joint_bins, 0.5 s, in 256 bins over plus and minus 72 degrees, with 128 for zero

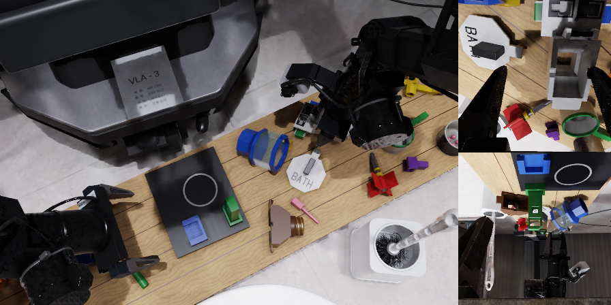R joints 27 112 -46 -29 16 105, 265 -81 268, -2 61 -79, -100 -7 -2, 100. L joints -11 114 -24 -41 2 126, 193 268 221, -6 -8 -100, -71 70 -1, 70. Camera 427 4 912, -33 12 -94, 34 94 0

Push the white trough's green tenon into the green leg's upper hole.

128 128 128 128 128 128 254 130 134 130 120 127 132 176
